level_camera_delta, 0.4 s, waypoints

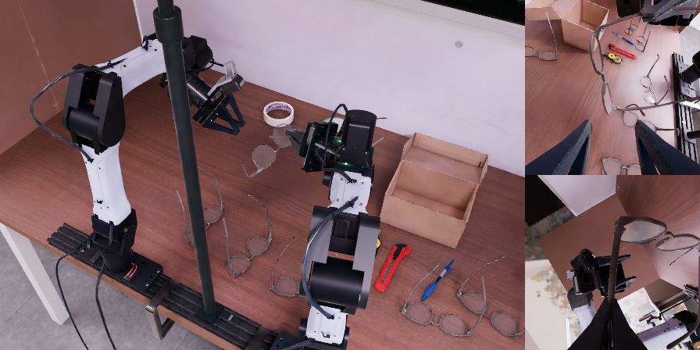R 59 729 828, -66 19 73, -23 87 -43, 3. L -59 767 897, 76 56 -34, -23 -27 -94, 40. Camera 1021, 0 72 70, 100 0 0

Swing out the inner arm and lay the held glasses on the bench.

R515527560466503508497 L497492508502503496501
